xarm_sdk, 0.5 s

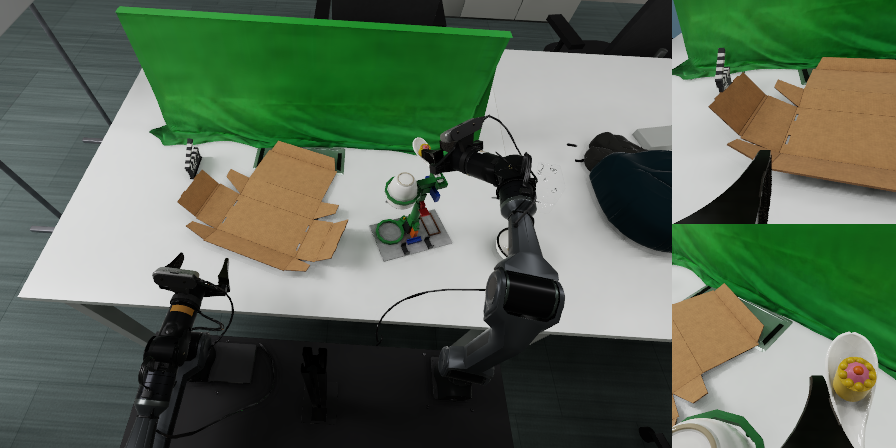R 459 -231 290, 71 52 -48, 59 -80 1, 51. L 185 299 155, 97 0 -23, -2 -100 -8, 100. Camera -167 -20 934, 52 2 -85, 7 -100 2
right.set_servo_cartesian([459.2, -231.3, 290.2, 179.2, -61.5, 37.2])
right.set_gripper_position(431)
left.set_servo_cartesian([184.9, 298.9, 155.1, -161.2, -76.2, -19.5])
left.set_gripper_position(850)

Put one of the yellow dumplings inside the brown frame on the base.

right.set_servo_cartesian([483.3, -216.4, 266.0, 180.4, -60.8, 35.9])
right.set_gripper_position(422)
left.set_servo_cartesian([185.0, 298.9, 155.3, -161.2, -76.2, -19.5])
